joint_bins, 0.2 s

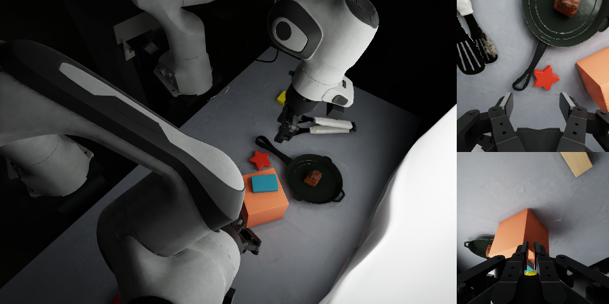R joints -33 18 42 -130 33 132 4, 477 -63 140, -19 57 -80, -91 -40 -7, 9. L joints -33 -3 30 -148 -10 134 -69, 394 207 137, -18 -15 -97, 50 -87 4, 59. Camera 585 -200 701, -36 39 -84, 73 68 0

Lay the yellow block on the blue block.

133 126 124 126 109 134 124 51 135 119 132 116 143 137 139 179
